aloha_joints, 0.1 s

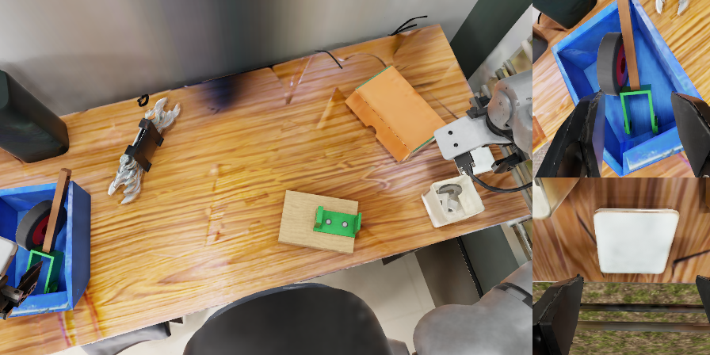R joints -57 -82 68 30 -2 -6 65, 251 -397 51, -1 -23 -97, 100 0 -1, 79. L joints -90 126 -97 -19 -60 20 -30, 247 305 128, 61 -20 -77, -58 -78 -25, 46. Camera 87 15 698, 30 -8 -95, -27 -96 0
[-1.578, 2.200, -1.692, -0.335, -1.043, 0.349, -0.524, 0.58, -0.987, -1.439, 1.194, 0.516, -0.040, -0.110, 1.139, 1.00]

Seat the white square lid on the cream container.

[-1.578, 2.200, -1.692, -0.335, -1.043, 0.349, -0.524, 0.57, -0.964, -1.423, 1.203, 0.522, -0.044, -0.096, 1.108, 1.00]
